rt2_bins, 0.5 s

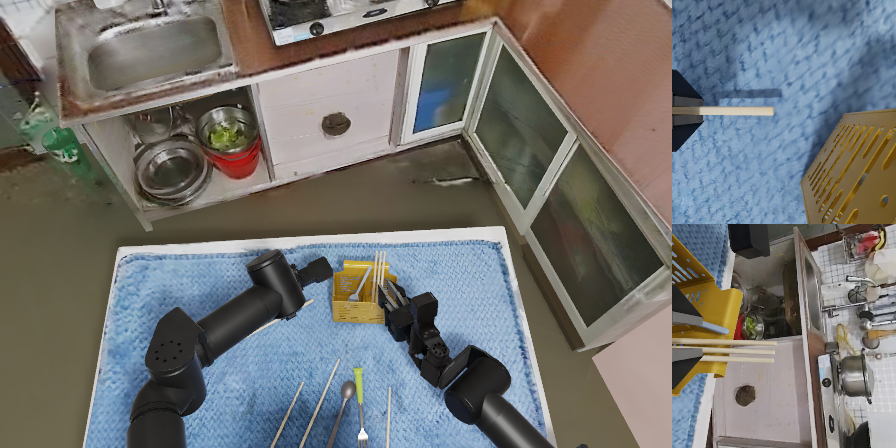R 532 -79 180, 85 44 -30, 42 -90 -12, 18. L 524 155 41, 3 -3 -100, -86 -52 -1, 6. Camera 67 10 1285, 50 2 -87, 3 -100 -1

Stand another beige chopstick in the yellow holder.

0 97 124 114 114 172 113 211 125 117 177 91 99 148 255
